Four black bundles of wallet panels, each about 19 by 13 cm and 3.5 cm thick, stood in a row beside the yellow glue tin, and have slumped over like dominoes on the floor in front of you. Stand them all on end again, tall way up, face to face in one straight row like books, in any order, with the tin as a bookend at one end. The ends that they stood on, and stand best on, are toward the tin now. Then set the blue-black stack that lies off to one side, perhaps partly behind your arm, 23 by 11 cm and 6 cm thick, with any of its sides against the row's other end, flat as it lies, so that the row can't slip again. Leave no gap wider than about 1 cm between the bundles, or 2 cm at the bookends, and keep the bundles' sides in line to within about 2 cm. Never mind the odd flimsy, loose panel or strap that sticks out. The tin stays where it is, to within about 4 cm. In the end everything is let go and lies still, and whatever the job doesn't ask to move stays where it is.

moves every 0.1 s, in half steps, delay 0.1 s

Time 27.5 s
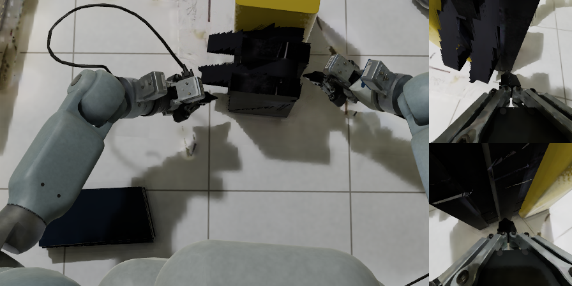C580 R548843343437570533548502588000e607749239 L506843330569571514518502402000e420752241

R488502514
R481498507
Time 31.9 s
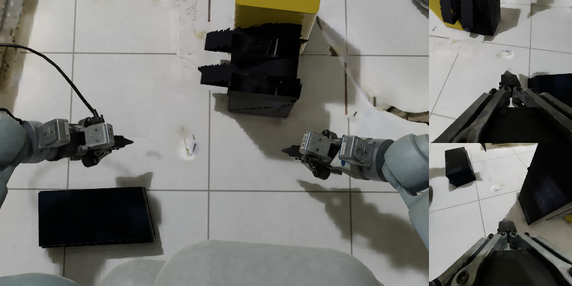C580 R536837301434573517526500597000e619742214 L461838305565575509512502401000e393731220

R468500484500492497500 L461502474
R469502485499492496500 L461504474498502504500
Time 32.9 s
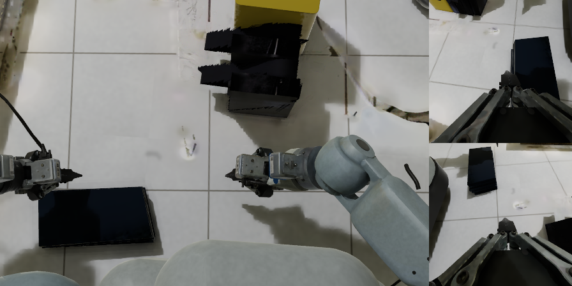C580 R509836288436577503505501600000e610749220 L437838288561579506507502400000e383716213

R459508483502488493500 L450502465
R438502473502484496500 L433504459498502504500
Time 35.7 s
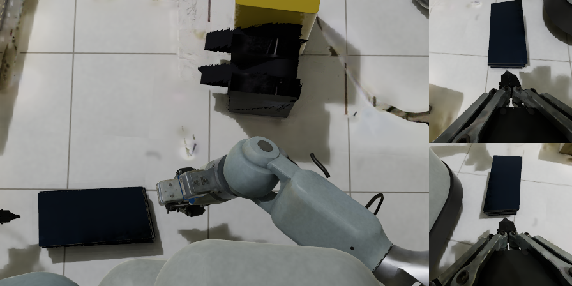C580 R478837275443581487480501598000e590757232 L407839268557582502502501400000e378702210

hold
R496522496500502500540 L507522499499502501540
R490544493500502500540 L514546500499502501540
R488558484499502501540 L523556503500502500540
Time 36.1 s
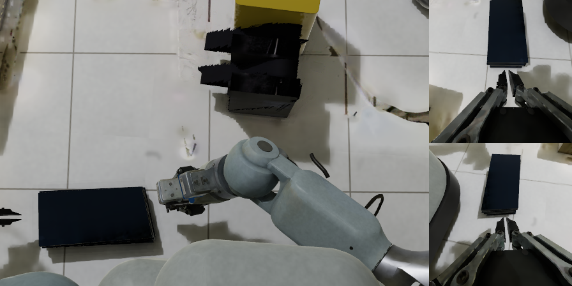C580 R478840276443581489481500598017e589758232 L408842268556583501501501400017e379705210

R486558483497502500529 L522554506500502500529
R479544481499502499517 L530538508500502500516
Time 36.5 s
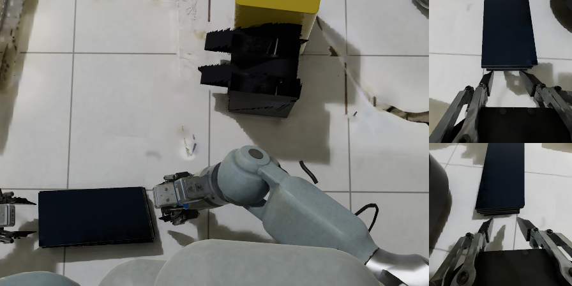C580 R475849274443582489482500598054e584759231 L413851268556583501500501400055e383714210

R466506485 L535504502
R472500488e494500514 L528500504
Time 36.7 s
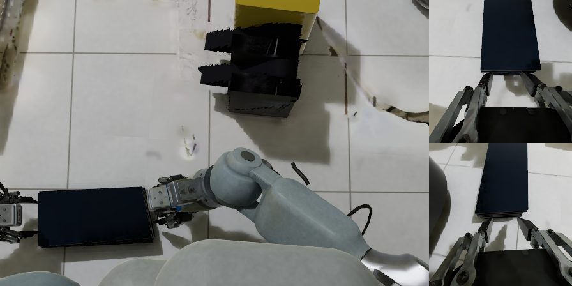C580 R473851273444582489482501598055e582760231 L415852268555583501500501400056e384715210

R475484488e504498516 L527488502
R476472487 L524476502
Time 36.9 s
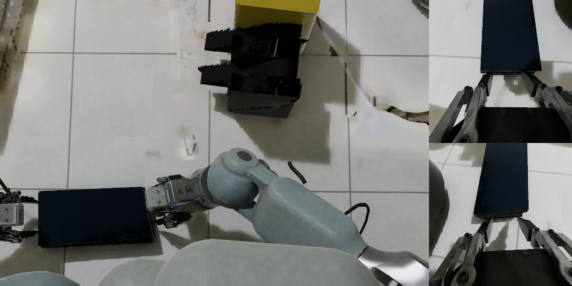C580 R472851273445583489483502599056e582759232 L415853268554584501500501400056e384715210

R476462487500498506500 L524468502
R475456491500498508500 L524466508
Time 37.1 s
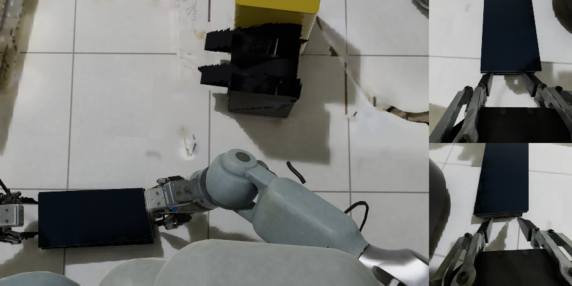C580 R473850273446583489483502599056e583759233 L415851268554584500500500400056e383713210

R473464492500498508500 L522476506
R475474491500498506500 L522486506
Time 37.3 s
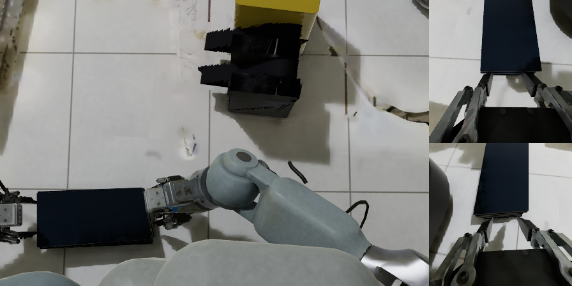C580 R473848273445583489483501599056e584759233 L415848268554584500500500400056e382711209

R475480491500498506500 L524492505
R475480491500498506500 L522492506
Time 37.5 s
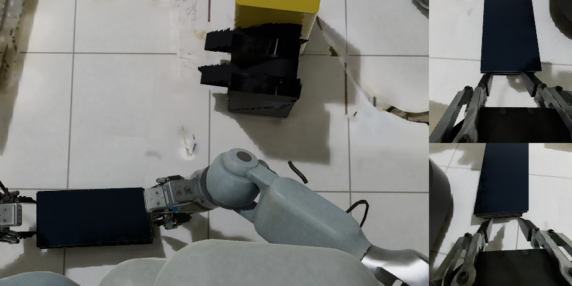C580 R473848273445583489483501599056e584759233 L415848268554584500500500400056e382710209

R476480492498498507500 L522492506
R475480494498498507500 L522492506
R475480494500498506500 L522492506
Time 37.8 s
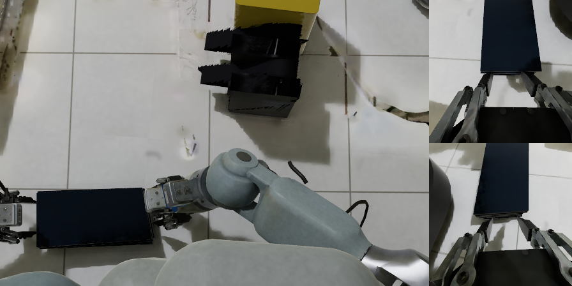C580 R473848272445583489483502599056e584759233 L415848268554584500500500400056e382710209

R475482494500498506500 L522492506
R475480494501498507500 L522492506
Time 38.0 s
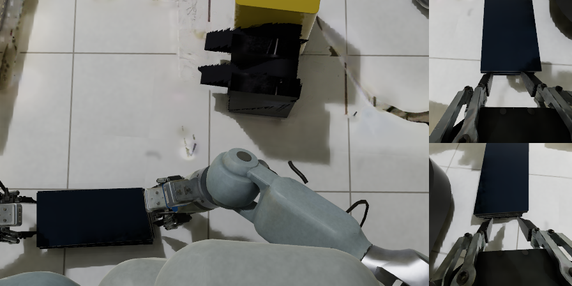C580 R473848272445583489483502599056e584759233 L415848268554584500500500400056e382710209

R475480494501498507500 L522494506
R475480494501498507500 L522494506
R473480492500498506500 L522492506
R475480491500498506500 L521494505
R501482501500500506500 L549494517500502494500
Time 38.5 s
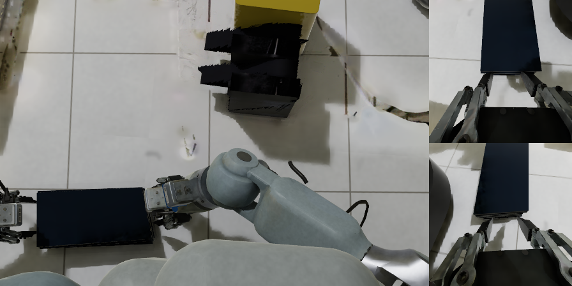C580 R473848273445583489483502599056e584759233 L415848268554584500500500400056e382711209

R528482509500502508500 L576494530500506494500
R536484512500502506500 L587492536503506494500
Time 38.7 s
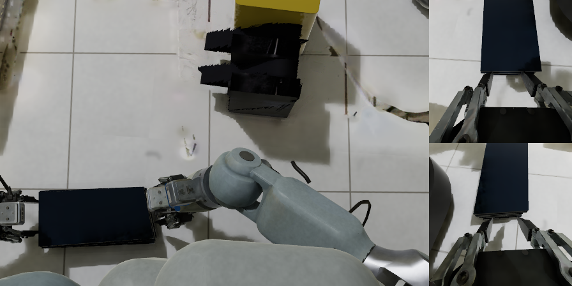C580 R476847274445583490484501599056e586758233 L418848269554584499500499400056e382712210

R536484512500502506500 L585490535503506494500
R536480512498504507500 L587492533503506494500
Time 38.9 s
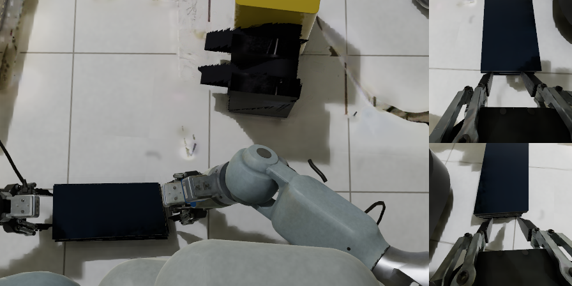C580 R482848275445583490485501599056e590757232 L424848272554584499498499400056e383714211

R536484512500504506500 L587490533502506493500
R534484512500502506500 L585492532502506493500
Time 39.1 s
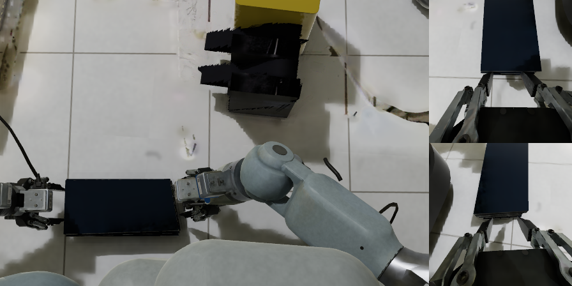C580 R488848277445583491487502599056e594756231 L430848275554584498497500400056e384717211

R536482512501502507500 L588492535503506494500
R535482514500504506500 L585490532503506494500
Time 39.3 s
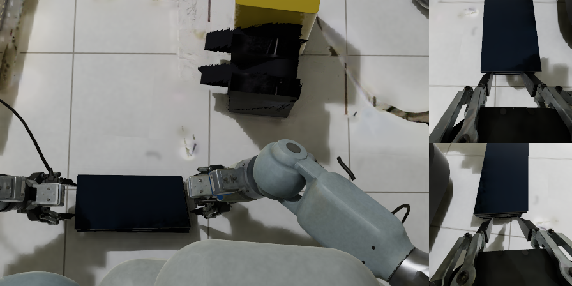C580 R494848279445583492488501599056e598755230 L436849278554584497495499400056e386720213

R534484512500504506500 L585490532502506493500
R538484514501502507500 L587492533502506493500
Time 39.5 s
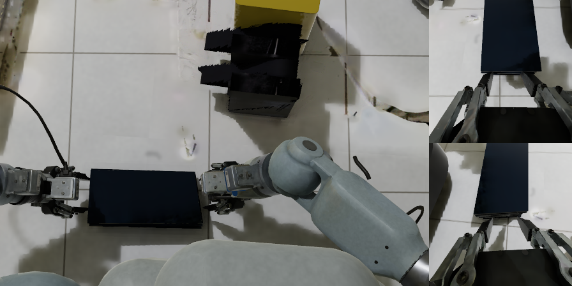C580 R500848281445583493490501599056e602753229 L442849280554584496493500400056e387723214

R535486514500502506500 L585490532502506493500
R535486514500504506500 L585488532503506494500
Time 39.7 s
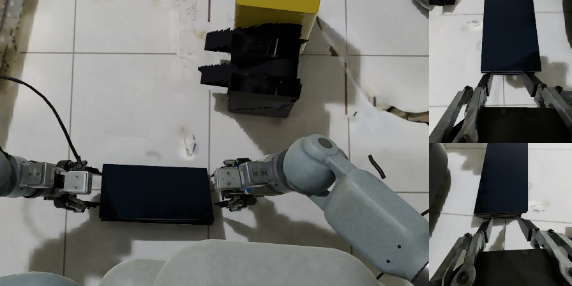C580 R506848283444583494491501600056e605751228 L448849283554584495492500400056e389726216

R538484514500504506500 L588490532502506496500
R536486512500504506500 L588488529502506493500
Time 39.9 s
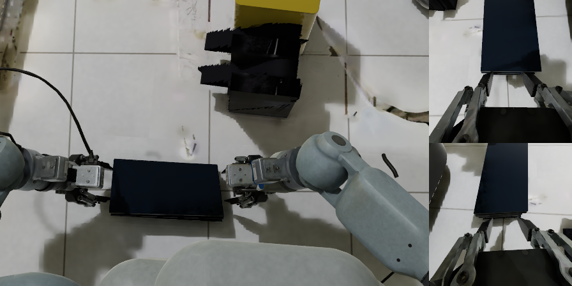C580 R512847285444583495493501600056e608750228 L454849286554584495491500400056e392729218

R534486515500502506500 L585488532502508493500
R536488515500502506500 L588490532500508494500
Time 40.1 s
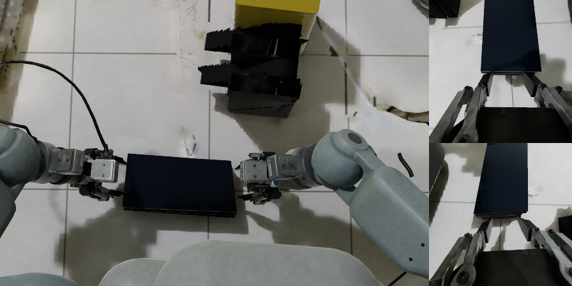C580 R518847287444583496495501600056e611748227 L460849289554584494489500401056e394733220

R536490515500504506500 L586490529502506493500
R535488516501504507500 L584488531502506493500
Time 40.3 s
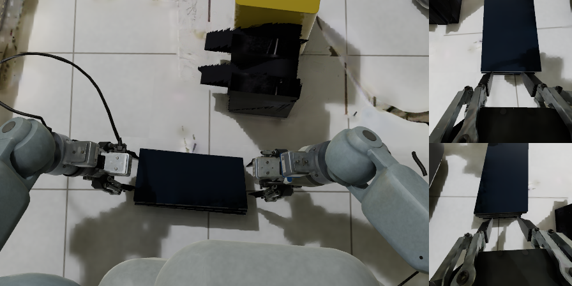C580 R524847288444583497496501600056e614746227 L466849292554584493487500401056e397736223

R536488515500504506500 L587490528500506494500
R536490515 L584488528500506494500
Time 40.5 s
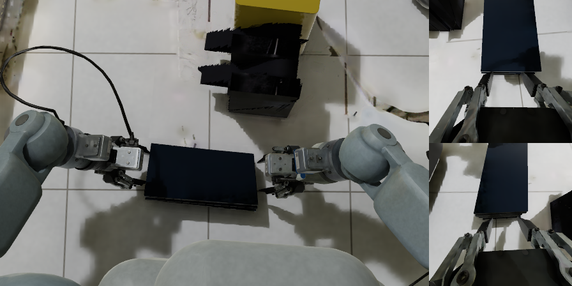C580 R530847290444583498498501600056e616744226 L472849294554584492485500401056e400739226

R535488516500502506500 L584490528500506494500
R538488519501504507500 L587490531502506496500
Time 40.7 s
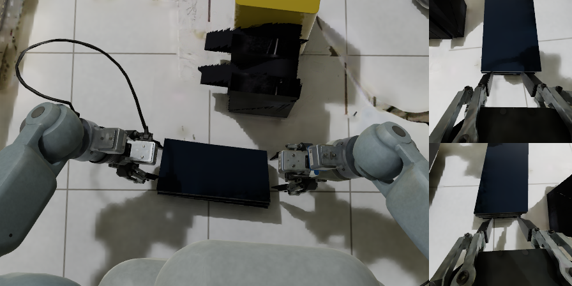C580 R536847292444583498499502600056e618743226 L478849297553584491484499401056e403742229

R538490519501504504500 L584488528502506493500
R533492524501504504500 L581490530502506493500
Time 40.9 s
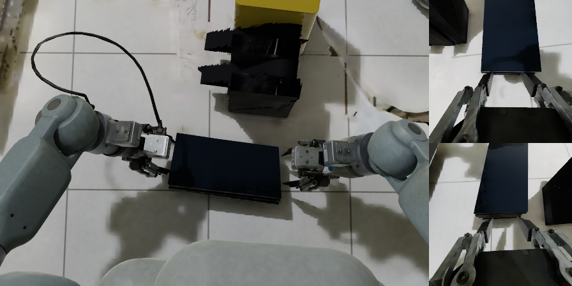C580 R542847294444583499501501600056e620741226 L484849300553584490482500402056e407745232

R530492526501502507500 L577494535502506496500
R518492525500502506500 L566490529500504494500
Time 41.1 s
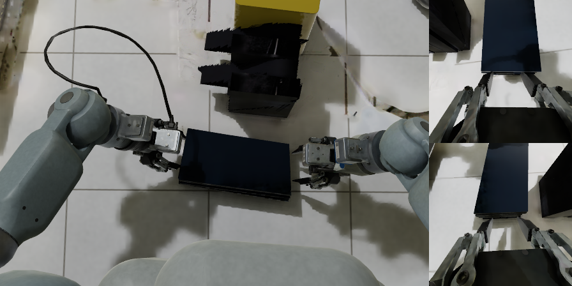C580 R547848296444583500502501600056e622740226 L490850303553584489481500402056e410747235

R503494530 L550492532500502494500
R491494534501500507500 L537498534
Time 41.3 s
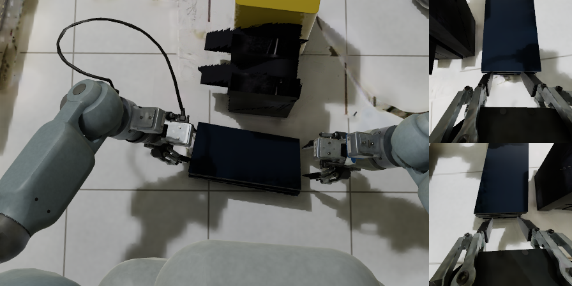C580 R551848298444583500503502600056e622739227 L494850306554584489480500402056e414749239

R489494532503500506500 L535496531
R484494526 L528494526
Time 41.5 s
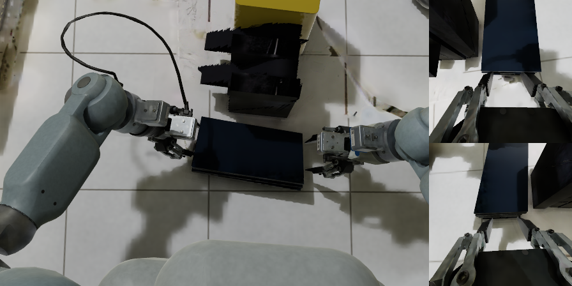C580 R553849301444583501504502600056e622740229 L495851309554584489480500402056e416750241

R478496523 L525496523
R477496525 L525496526
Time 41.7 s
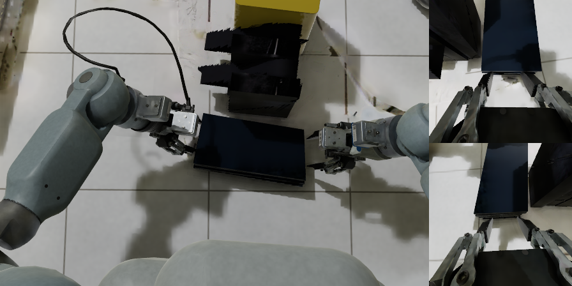C580 R553849303444583501504502600056e621740230 L496851311554584489480500402056e417750243

R477494522 L523496522
R476492515 L524492513
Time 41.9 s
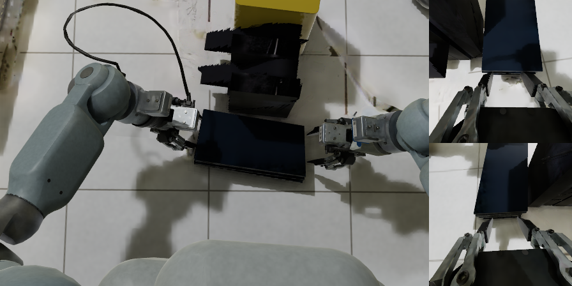C580 R553850305444583501504502600056e620741232 L496852313554584489480500402056e418750245

R477492514 L522492512
R477492514 L524492513
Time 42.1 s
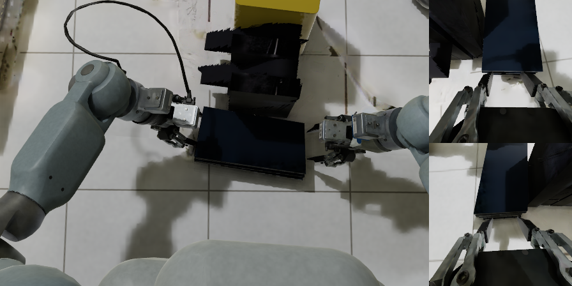C580 R553850307444583501504502600056e619741233 L496852315554584489480500402056e419750246

R478494518 L524494516
R477494519 L524492519
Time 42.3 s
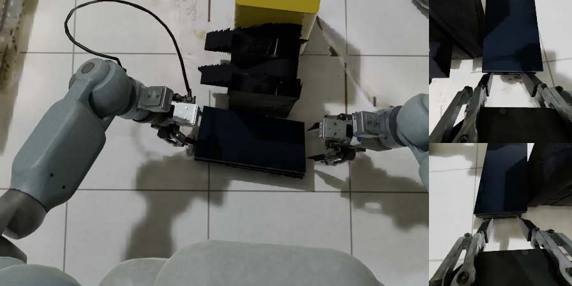C580 R554850307444583500504502600056e619741234 L496852315554584488480499402056e419751247

R477492516 L524490516
R477490514 L524488513
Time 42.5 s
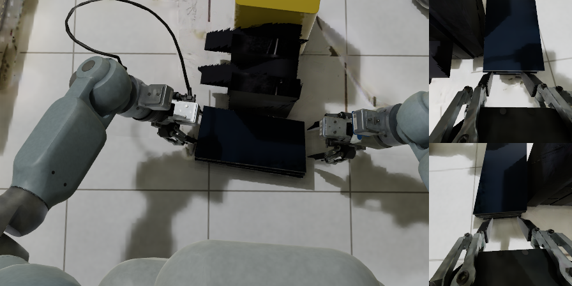C580 R554850308444583500503503600056e618742235 L496853316553584488480499402056e420751248

R477488511 L524488511
R477488511 L524488511
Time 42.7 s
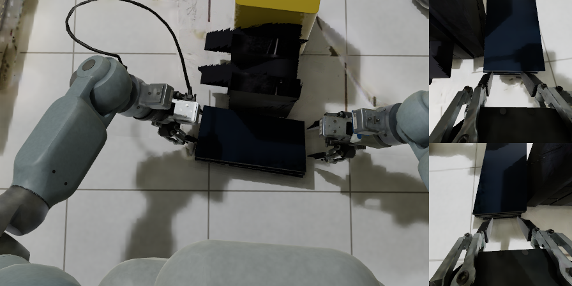C580 R554851308444583500503503600056e618742235 L496853316554584488480499402056e420751248

R477488511 L522488509
R477488511 L521488510
R477488511 L521486510
R477488511 L521486510
R477488511 L521488510
R477488511 L521488510
R477488511 L521486510
R477488511 L521486510
R477488511 L521486510
R489492505 L510490507
R501496501 L497494506
R516496496 L483496502
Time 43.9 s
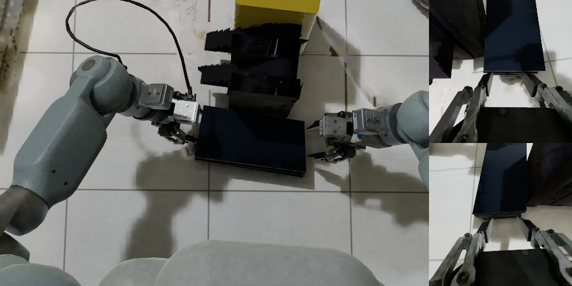C580 R554850308443582500503502600056e619742235 L496853316554583488479500402056e420751248

R526498489 L470500498
R533474480500500508500 L461472490497500491500
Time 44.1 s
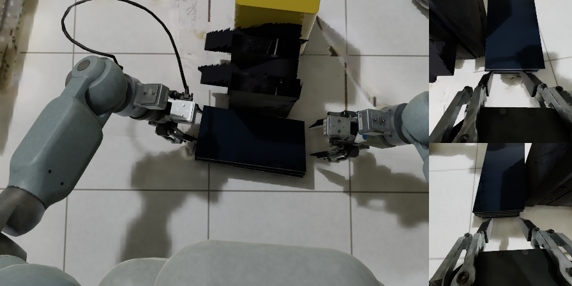C580 R556850309442581501503501600056e620741234 L495852317555583489479501402056e419750248

R532444475500500517500 L462442486496500484500
R533428477498500518500 L458424490499500482500
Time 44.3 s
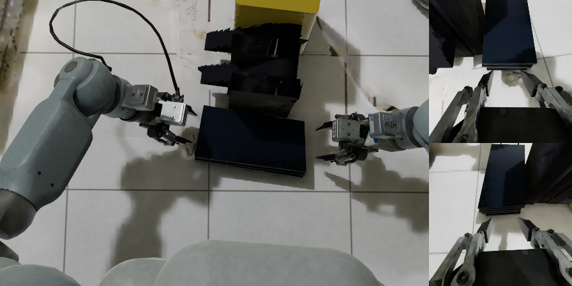C580 R559846307438579501503501600056e623739232 L491849315559580488479500402056e415749246

R527426477498500518500 L465420486499500482500
R526426478501500518500 L465422486498500483500
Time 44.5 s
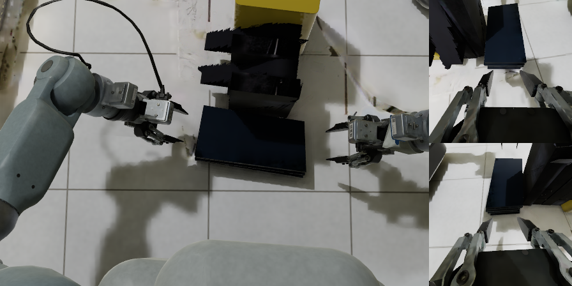C580 R562838305433574501503502600056e627735229 L488841314564576487479501402056e410746243

R527426477501500518500 L468420486499500482500
R516458482500500511500 L479454492500500489500e465474492
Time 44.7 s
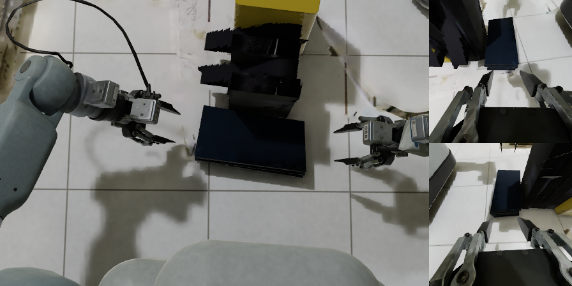C580 R564831303428570501503501600056e630731226 L485833312569571486479501402056e406743241

R503488492 L492486497e480484502
R493500493 L503500494
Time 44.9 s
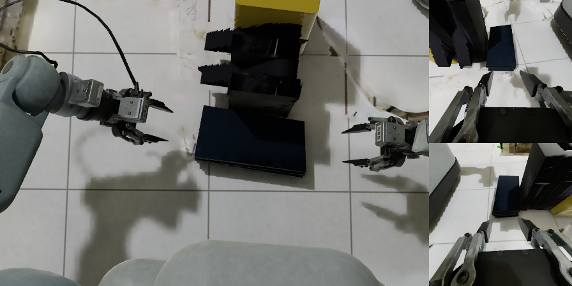C580 R566827302426568502503501600056e632729225 L482829312571569487480502402056e403741239

R494500494 L503498500
R494500494 L501496501
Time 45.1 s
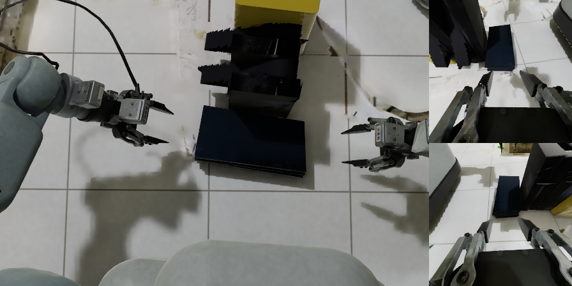C580 R566827302426568502503501600056e632729225 L483829311571569487480502402056e403741240

R494500494 L503496500
R496500496
hold
